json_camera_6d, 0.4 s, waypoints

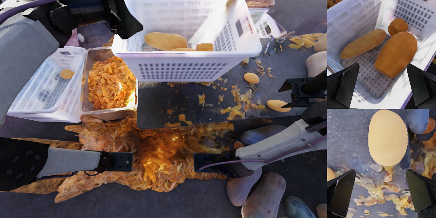R 605 -53 534, 32 35 88, -18 94 -31, 87. L -104 -296 349, 77 -50 40, 62 74 -27, 86. Camera 564, 0 -32 -95
{"right": {"position": [0.605, -0.053, 0.534], "rotation": [0.930, 0.056, -0.363, -0.176, 0.935, -0.308], "gripper": 0.087}, "left": {"position": [-0.104, -0.296, 0.349], "rotation": [0.160, -0.458, -0.875, 0.619, 0.737, -0.273], "gripper": 0.086}}

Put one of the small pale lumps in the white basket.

{"right": {"position": [0.609, -0.048, 0.531], "rotation": [0.926, 0.055, -0.373, -0.184, 0.929, -0.321], "gripper": 0.087}, "left": {"position": [-0.104, -0.296, 0.349], "rotation": [0.159, -0.457, -0.875, 0.617, 0.738, -0.274], "gripper": 0.087}}
